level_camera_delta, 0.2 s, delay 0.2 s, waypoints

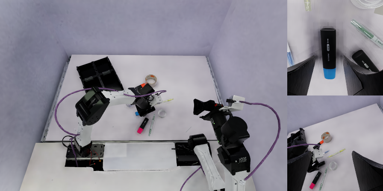R 281 605 325, -7 9 99, 93 38 3, 82. L 18 925 426, 35 93 12, 34 0 -94, 55. Camera 942, 2 86 51, 100 -2 0

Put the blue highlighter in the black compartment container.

R500500500 L500500500500500500458
